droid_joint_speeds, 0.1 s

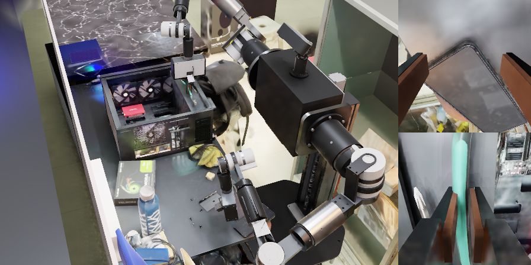R joints 48 58 -33 -114 126 73 -20, 302 -370 224, 1 0 -100, 100 -9 1, 8. L joints 10 76 -11 -110 -94 103 -80, 344 230 58, -16 5 -99, -28 -96 0, 51. Camera 821 1153 1392, -26 -70 -66, -94 35 0

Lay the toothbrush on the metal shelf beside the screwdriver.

[0.05, 0.04, -0.08, 0.00, 0.03, -0.06, -0.04, 1.00, 0.00, 0.00, 0.00, 0.00, 0.00, 0.00, 0.00, 0.32]
